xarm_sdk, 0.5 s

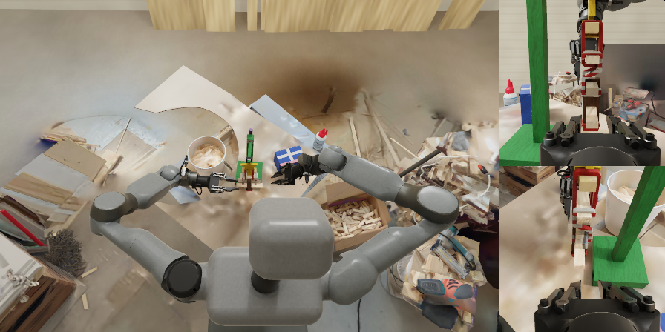R 443 -61 118, 8 64 -76, 100 -2 9, 27. L 433 95 93, -5 -99 -13, -100 5 0, 38. Camera -119 35 1295, 47 0 -88, 0 -100 -1
right.set_servo_cartesian([443.3, -61.2, 118.2, 173.5, -40.0, 92.9])
right.set_gripper_position(253)
left.set_servo_cartesian([432.9, 95.0, 93.1, 179.0, -82.7, -92.1])
left.set_gripper_position(364)

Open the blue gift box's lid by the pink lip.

right.set_servo_cartesian([500.5, -169.4, 106.4, 141.2, -12.7, 106.3])
right.set_gripper_position(258)
left.set_servo_cartesian([437.5, 117.9, 96.9, 182.2, -82.7, -94.8])
left.set_gripper_position(371)
